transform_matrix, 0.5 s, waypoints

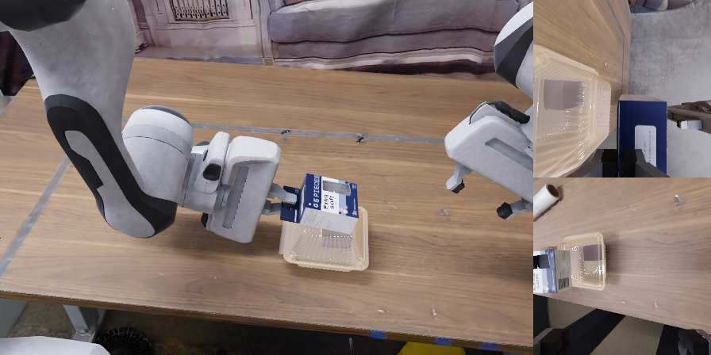R 402 -244 207, -8 46 -88, -5 -89 -46, 76. L 434 28 129, 0 -97 -23, 3 -23 97, 2. Camera -114 9 717, 71 7 -70, 10 -99 1
right matrix: 0.995 -0.048 -0.082 0.402 -0.005 -0.887 0.462 -0.244 -0.095 -0.459 -0.883 0.207; gripper: 0.076
left matrix: 1.000 0.030 0.002 0.434 0.009 -0.227 -0.974 0.028 -0.029 0.973 -0.228 0.129; gripper: 0.002

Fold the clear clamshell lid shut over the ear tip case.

right gripper: 0.078
left matrix: 1.000 0.003 0.003 0.443 0.004 -0.216 -0.976 0.013 -0.003 0.976 -0.216 0.112; gripper: 0.000
